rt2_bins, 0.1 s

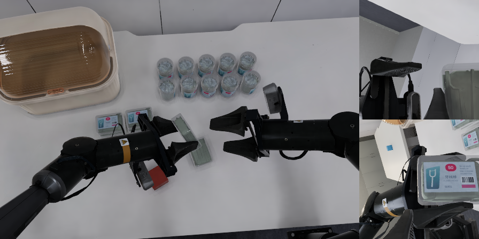R 247 -78 281, 20 89 -41, -23 -36 -90, 97. L 264 0 242, 22 -90 -38, 87 36 -35, 56. Camera 85 28 845, 34 -3 -94, -9 -100 0

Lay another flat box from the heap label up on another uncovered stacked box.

0 128 130 128 129 128 128 8 128 129 128 128 127 127 126
